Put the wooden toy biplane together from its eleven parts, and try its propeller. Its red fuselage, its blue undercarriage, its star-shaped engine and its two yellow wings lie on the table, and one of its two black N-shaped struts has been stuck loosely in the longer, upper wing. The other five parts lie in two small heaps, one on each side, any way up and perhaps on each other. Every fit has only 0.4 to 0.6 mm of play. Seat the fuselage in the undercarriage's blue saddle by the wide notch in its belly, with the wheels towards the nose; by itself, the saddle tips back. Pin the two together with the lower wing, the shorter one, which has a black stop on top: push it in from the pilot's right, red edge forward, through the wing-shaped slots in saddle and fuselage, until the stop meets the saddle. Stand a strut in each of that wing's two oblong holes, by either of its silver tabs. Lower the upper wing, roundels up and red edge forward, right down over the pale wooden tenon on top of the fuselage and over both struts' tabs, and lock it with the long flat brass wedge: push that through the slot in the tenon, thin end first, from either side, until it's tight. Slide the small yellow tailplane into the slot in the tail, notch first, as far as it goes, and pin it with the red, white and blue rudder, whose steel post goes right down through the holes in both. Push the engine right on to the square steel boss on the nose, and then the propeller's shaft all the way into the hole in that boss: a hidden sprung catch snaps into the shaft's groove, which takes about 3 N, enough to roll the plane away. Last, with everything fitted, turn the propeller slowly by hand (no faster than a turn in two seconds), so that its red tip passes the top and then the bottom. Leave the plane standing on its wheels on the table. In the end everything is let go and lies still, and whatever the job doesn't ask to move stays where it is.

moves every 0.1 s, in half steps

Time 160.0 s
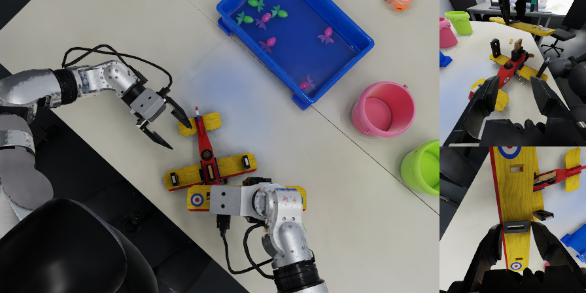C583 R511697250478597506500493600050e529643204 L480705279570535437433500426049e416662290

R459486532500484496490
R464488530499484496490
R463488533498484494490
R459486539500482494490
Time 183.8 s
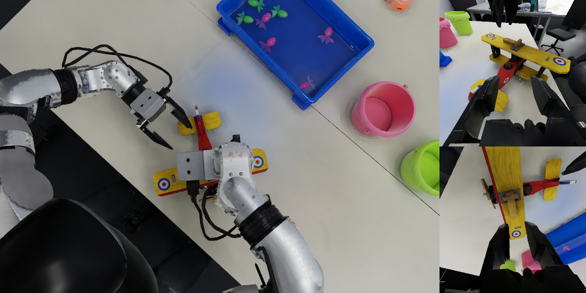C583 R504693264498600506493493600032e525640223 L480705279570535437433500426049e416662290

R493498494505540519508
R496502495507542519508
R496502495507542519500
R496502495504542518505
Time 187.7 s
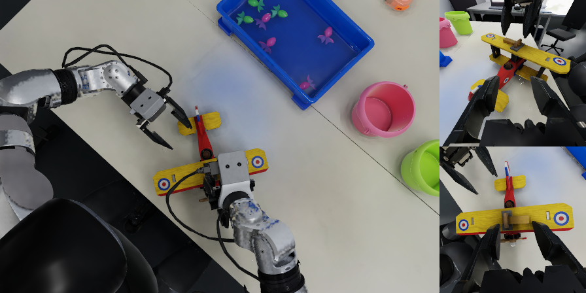C583 R499699263477582552597513521054e525664202 L480705279570535437433500426049e416662290

R496514512
R498512511
R500508506502500499460
R501504504502500499460
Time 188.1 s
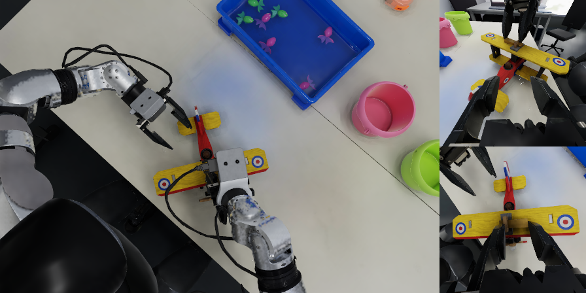C583 R498700264478582553597513521038e524665203 L480705279570535437433500426049e416662290

R501500502500500500460
R502502499500500500466
R502502499500500500466
R502502499499500498466
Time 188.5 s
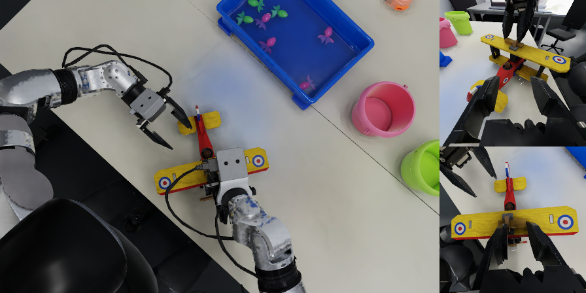C583 R498700264477581554597513521034e524665203 L480705279570535437433500426049e416662290

hold
hold
hold
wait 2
R502502499500500500521
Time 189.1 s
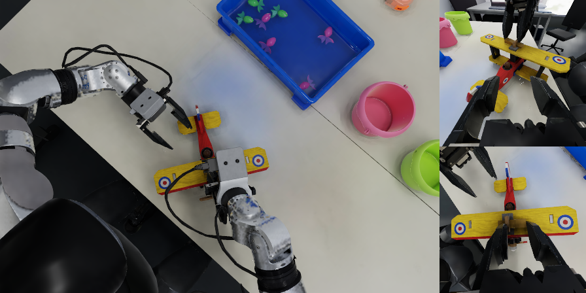C583 R498700264477581553597513521036e524665203 L480705279570535437433500426049e416662290

R502502499500500500521
R500500500500500500517
R500496504
R500496504
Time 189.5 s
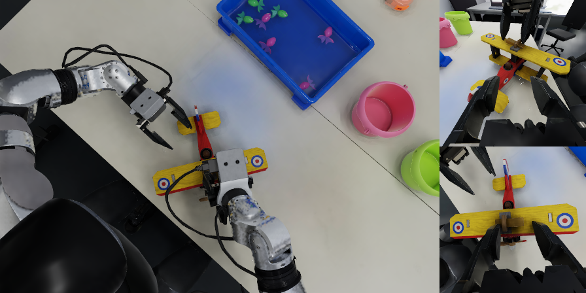C583 R499701264478582553597512521054e524665203 L480705279570535437433500426049e416662290

R500496504
R499496503
hold
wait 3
R509480484
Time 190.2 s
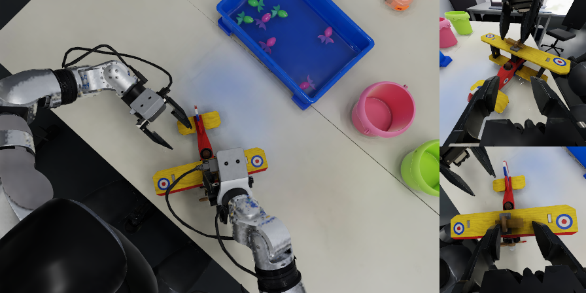C583 R499700264478582553597512521054e524665201 L480705279570535437433500426049e416662290

R517462466503500501500
R529474451513500501479
R533498445523498504479
R548506457528500496489
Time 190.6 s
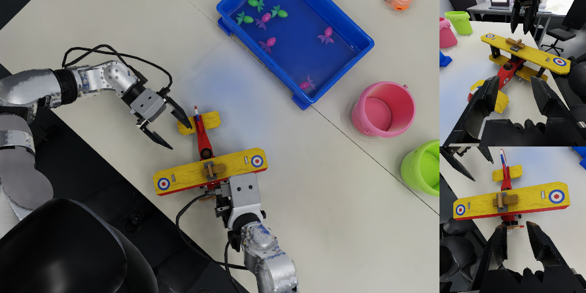C583 R504700253476579557597516520034e522662188 L480705279570535437433500426049e416662290

R548508467533500492481
R544518469536500493482
R541526466536500493491
R535536472537500491490
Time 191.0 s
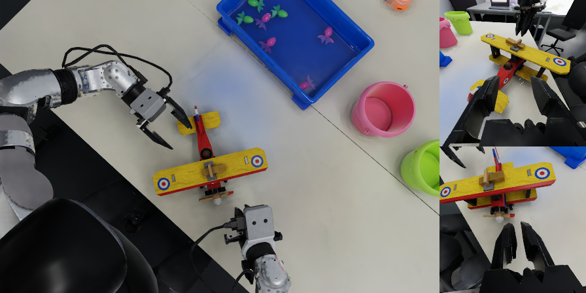C583 R510706245477567570597512520014e514661172 L480705279570535437433500426049e416662290

R522548473538500492491
R510556471532498495500
R490558478528498496493
R473554491526498497493
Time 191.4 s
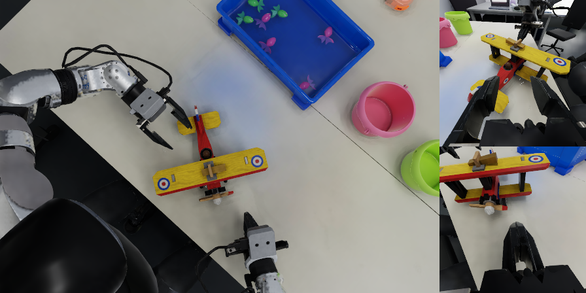C583 R512714243480551584598504520000e505668168 L480705279570535437433500426049e416662290

R464548496523498500500
R474532493513498500500
R473522497509498501500
R471516502507500502500
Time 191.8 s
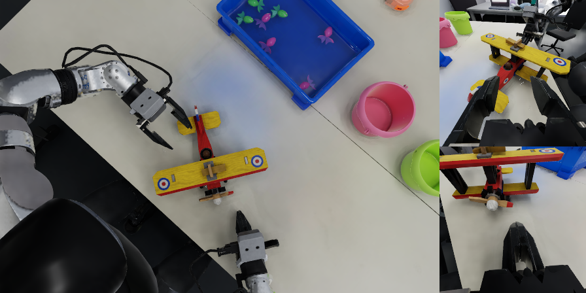C583 R508719243481542589598501521000e499674169 L480705279570535437433500426049e416662290

R470516505508500504500
R474514503505500502500
R475514503505500502500
R475514503505500502500
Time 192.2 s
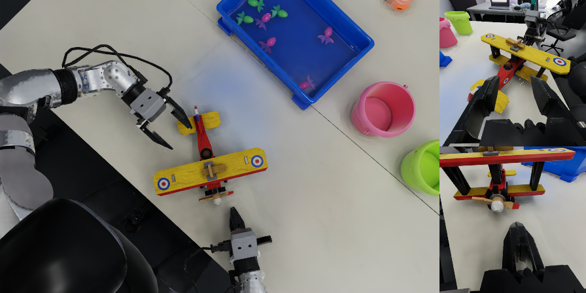C583 R506720245481538591598500521000e497677171 L480705279570535437433500426049e416662290

R475514503506500504500
R475512503506498504500
R478510499
R483508495
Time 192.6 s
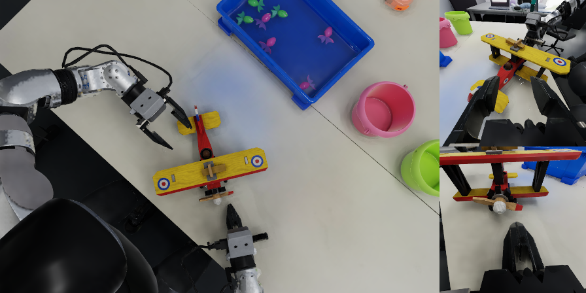C583 R504721247481534592598499520000e496679172 L480705279570535437433500426049e416662290

R485506493
R485506495
R485506495
R485506495
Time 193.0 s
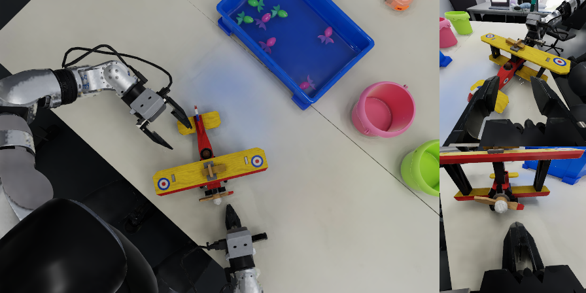C583 R503721246481534592598499521000e496679172 L480705279570535437433500426049e416662290

R490504495
R492502496
R496500500
hold
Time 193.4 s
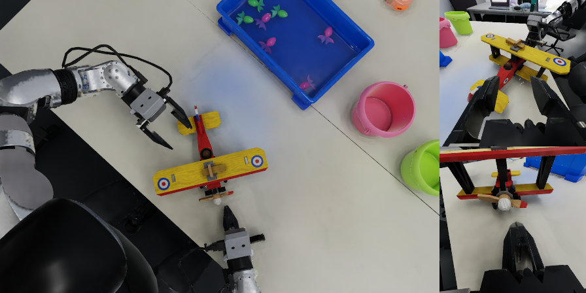C583 R502722246480534592598501521000e495679172 L480705279570535437433500426049e416662290

hold
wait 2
R497502514
R495502527
R492502537
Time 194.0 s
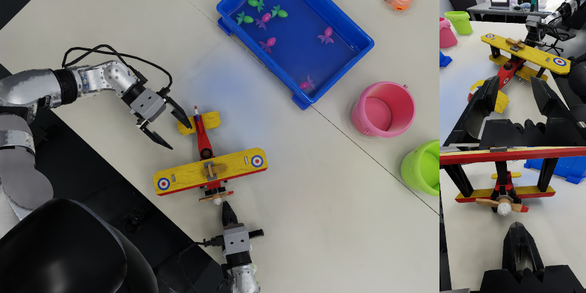C583 R502722249480534592598501521000e495680174 L480705279570535437433500426049e416662290

R490502536
R498496524
R509490512
R515486505
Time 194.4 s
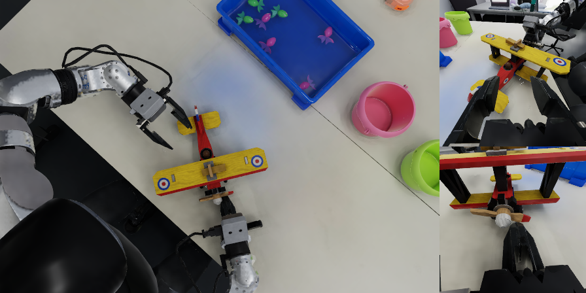C583 R501721253479535591598501522000e496681175 L480705279570535437433500426049e416662290

R518482504
R517476505
R515474505
R512472504
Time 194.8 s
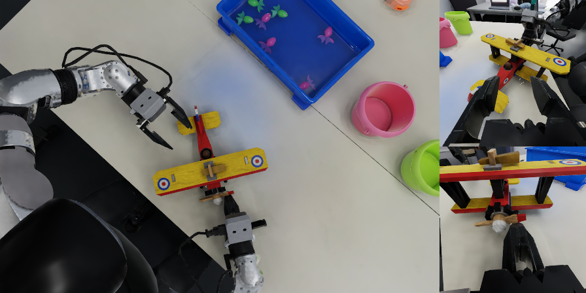C583 R503718253479535591597500522000e498679175 L480705279570535437433500426049e416662290

R510474503
R507474502
R504472500
R500472500
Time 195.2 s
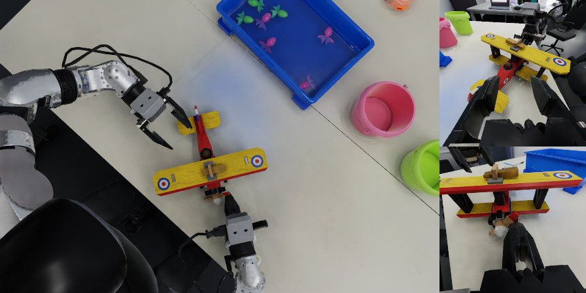C583 R503714253479535591597501522000e499677173 L480705279570535437433500426049e416662290

R498474501
R496476500
R493478498
R490480497
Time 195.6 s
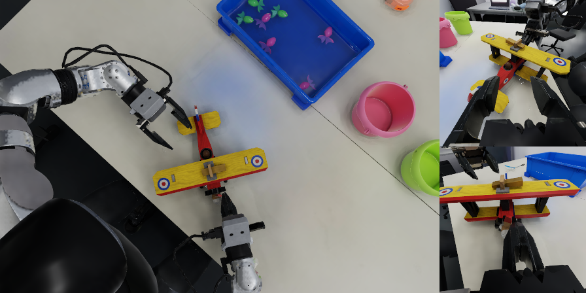C583 R501711252479535591598501522000e499676171 L480705279570535437433500426049e416662290

R489482498
R487486499
R484488497
R482494496
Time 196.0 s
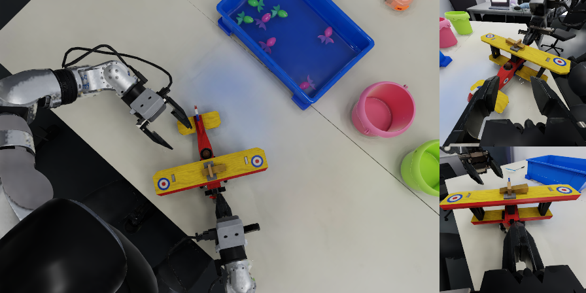C583 R498709252480534592598501521000e498674169 L480705279570535437433500426049e416662290

R479498495
R479500495
R479502495
R480506497
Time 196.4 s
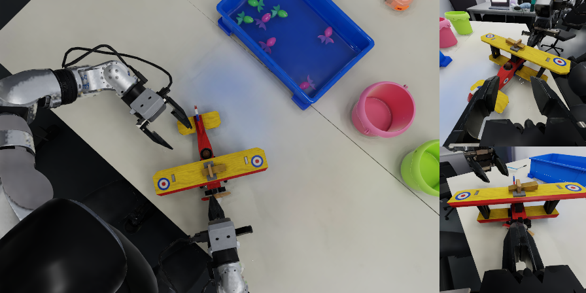C583 R494710251480535592598501521000e496674168 L480705279570535437433500426049e416662290

R480508499
R482512498
R485518495
R487520494
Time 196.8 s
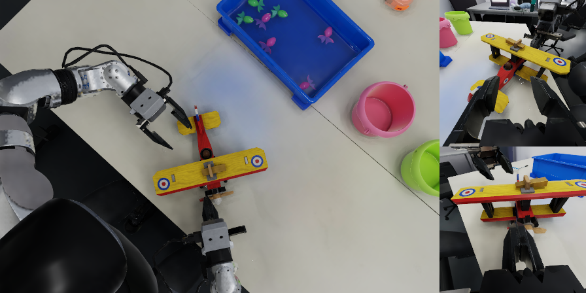C583 R492712251480534592598501521000e494675168 L480705279570535437433500426049e416662290

R490522495
R492522496
R493524498
R497524499e486514507
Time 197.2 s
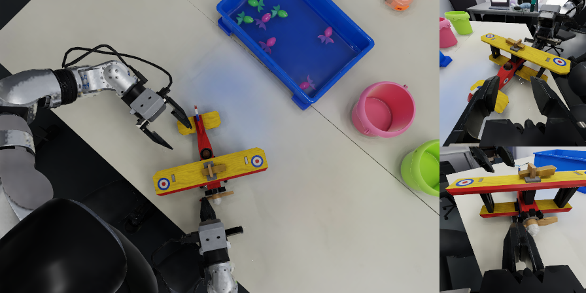C583 R490715250480534592598501521000e493677169 L480705279570535437433500426049e416662290

R499524498
R506524498
R508524499
R511520502
